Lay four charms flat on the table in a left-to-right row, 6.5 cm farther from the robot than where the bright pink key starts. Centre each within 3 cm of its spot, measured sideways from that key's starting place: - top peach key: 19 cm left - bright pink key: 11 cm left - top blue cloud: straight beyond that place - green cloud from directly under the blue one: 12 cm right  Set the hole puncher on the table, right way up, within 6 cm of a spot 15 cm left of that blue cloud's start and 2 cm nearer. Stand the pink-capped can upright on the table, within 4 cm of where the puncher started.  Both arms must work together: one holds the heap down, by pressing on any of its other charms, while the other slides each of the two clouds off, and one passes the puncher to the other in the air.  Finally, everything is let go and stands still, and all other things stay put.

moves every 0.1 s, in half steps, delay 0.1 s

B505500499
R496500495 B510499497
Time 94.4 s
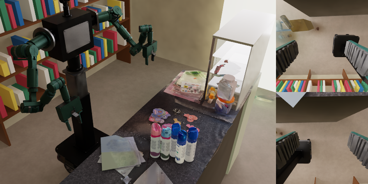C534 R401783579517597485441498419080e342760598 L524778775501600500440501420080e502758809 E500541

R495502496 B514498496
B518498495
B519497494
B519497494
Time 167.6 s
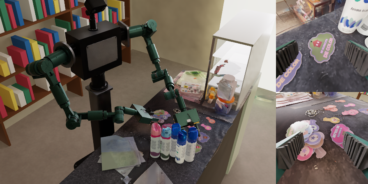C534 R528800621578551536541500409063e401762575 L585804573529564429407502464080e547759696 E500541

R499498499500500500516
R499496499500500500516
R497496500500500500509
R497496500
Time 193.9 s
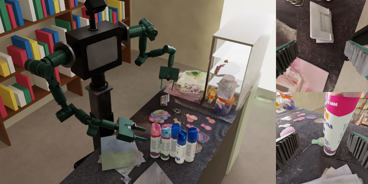C534 R508784557592539501501499400079e391770605 L554801705484582444402491516079e511766778 E500541

R496508483501508499500e497500506
hold
hold
hold
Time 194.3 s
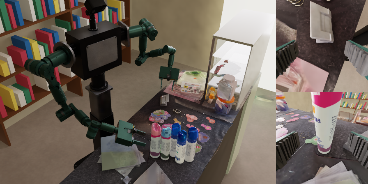C534 R508787553593537496496500400079e391769606 L554801705484582444402491516079e511766778 E500541

hold
R521504495e514496491
R566512487e546486474
R597514486e568474461
R582506490e557476470
R537500495e526488486
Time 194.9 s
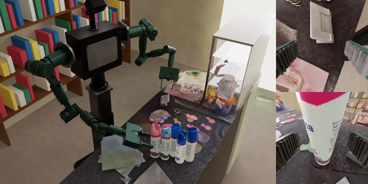C534 R520790551592538496495501400079e398767602 L554801705484581444402491516079e511766778 E500541

R507498498
hold
hold
hold
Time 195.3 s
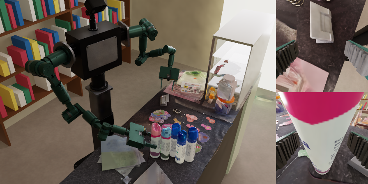C534 R524789550593537496495500400079e401765600 L554801705484581444402491516079e511766778 E500541

hold
R500500500500500500494
R500500500500498500494
R500500500500500500488
R500500500500500500488
R500500500500500500488
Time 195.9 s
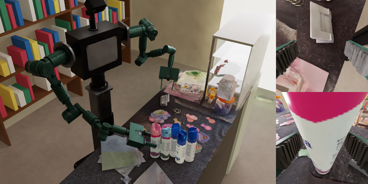C534 R524789551593537496496501400067e401765600 L554801705484581444402491516079e511766778 E500541

R500500500500500500488
R500500500500500500488
R501500499500500500488
R500500500500500500488
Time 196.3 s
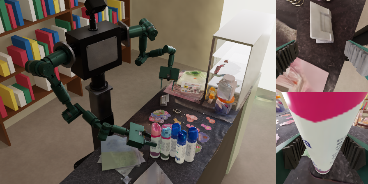C534 R524789551593537496496501400054e401765600 L554801705484581444402491516079e511766778 E500541

R500500500500500500494
R500502500500500500494
R500488500500500500494
R500476500500500500504
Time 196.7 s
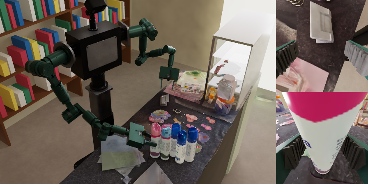C534 R523789551593538496496500400053e401766600 L554801705484581444402491516079e511766778 E500541

R500472500e485510475
R501470499e480512468
R500480497
R500492500
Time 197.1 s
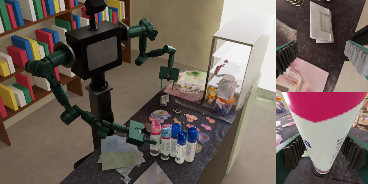C534 R523785551592538497496501400053e399767597 L554801705484581444402491516079e511766778 E500541

Re494504492
Re492504490
hold
hold
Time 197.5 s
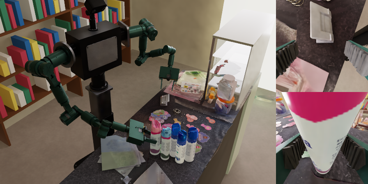C534 R523784552592538497496501400053e398767596 L554801705484581444402491516079e511766778 E500541

hold
hold
R496496510e493504505
R483486539e478508521
R469476569499498501500e464514540
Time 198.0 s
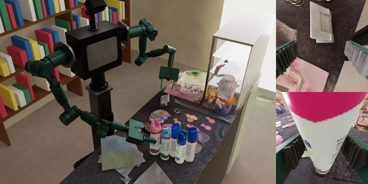C534 R522783553592538496496500400053e397768597 L554801705484581444402491516079e511766778 E500541

R461468581e458512549
R461468573e458510546
R473476548501502499500e470506533
R488492519e487502515
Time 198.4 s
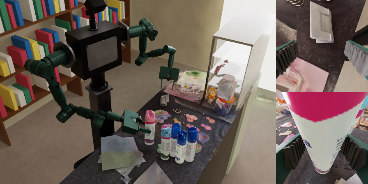C534 R515777567592539497496500400053e390770605 L554801705484581444402491516079e511766778 E500541

R497500503
hold
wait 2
R510506507e504498498
R537522525e513494501
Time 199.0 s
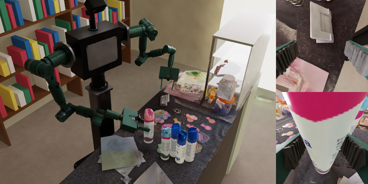C534 R515776569592538496496501400053e389770607 L554801705484581444402491516079e511766778 E500541

R562536548e521490503
R571540565e529488504
R563536565e526488504
R540520545e517492502
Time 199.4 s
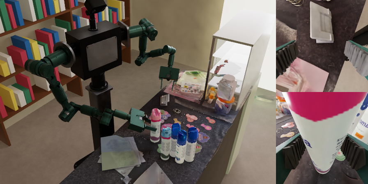C534 R526784579592539496496501400053e392768607 L554801705484581444402491516079e511766778 E500541

R518506519e508496500
R504500504
hold
hold
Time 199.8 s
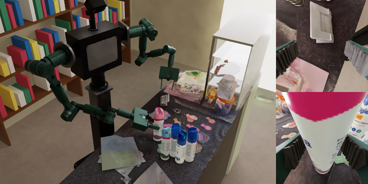C534 R530786583592538496496501400053e394767607 L554801705484581444402491516079e511766778 E500541

hold
R500512500
R500524500
R500524500e487510464
R500516500e488510462
R500508497
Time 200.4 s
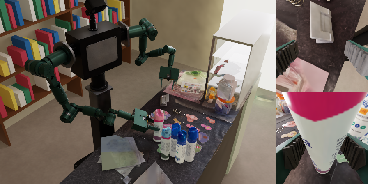C534 R530789584592538497496502400053e393768604 L554801705484581444402491516079e511766778 E500541

R499508499
R499508499
R500506500499498501527e496502483
R500504500499498501527e496502483
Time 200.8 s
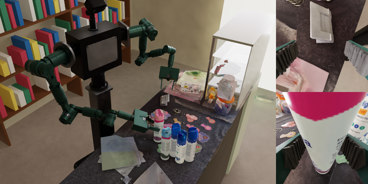C534 R531789583593537496495501400057e392769602 L554801705484581444402491516079e511766778 E500541

R499502499499500499519
R499502501500500500508
hold
hold
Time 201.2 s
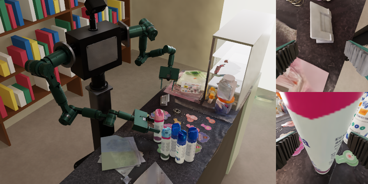C534 R531790584593537497496500400079e392769600 L554801705484581444402491516079e511766778 E500541

hold
R489498501
R476496500
R472496501
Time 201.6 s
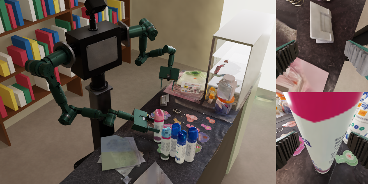C534 R529789584593537497496500400079e391770600 L554801705484581444402491516079e511766778 E500541

R472500501
R472498501e471510487
R472498501e469510483
R475498501
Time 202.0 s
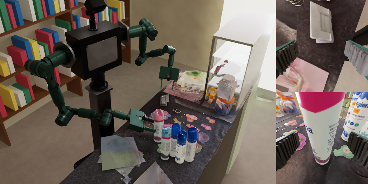C534 R524788583593537496496501400079e385771600 L554801705484581444402491516079e511766778 E500541

R483500501
R483492501
R480484501
R480480501
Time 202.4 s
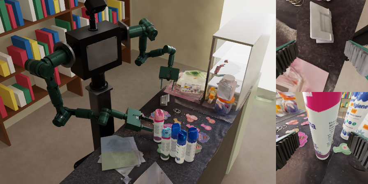C534 R519786584593537497496500400079e381772599 L554801705484581444402491516079e511766778 E500541

R480480501e485504492
R480482501e484504488
R480482501
R482482502
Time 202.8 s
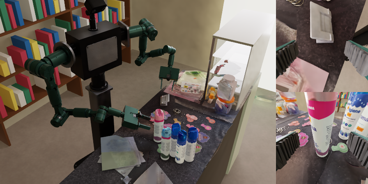C534 R515782584593537497496500400079e379773599 L554801705484582444402491516079e511766778 E500541

R489490501
R497498500
hold
hold
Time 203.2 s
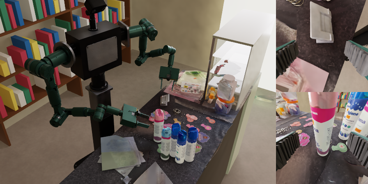C534 R514780584593537497496500400079e377773599 L554801705484581444402491516079e511766778 E500541

hold
hold
hold
hold
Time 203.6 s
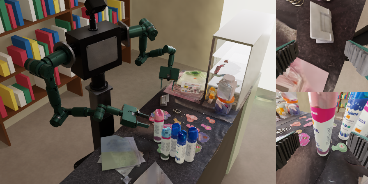C534 R514780584593537497496500400079e377773599 L554801705484581444402491516079e511766778 E500541

hold
hold
hold
hold
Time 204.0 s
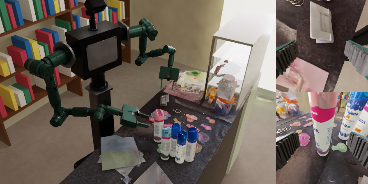C534 R514780584593537497496500400079e377773599 L554801705484581444402491516079e511766778 E500541

hold
hold
hold
hold
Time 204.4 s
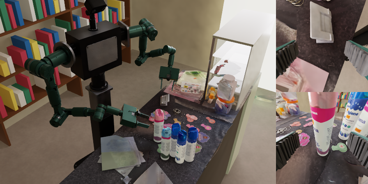C534 R514780584593537497496500400079e377773599 L554801705484581444402491516079e511766778 E500541

done
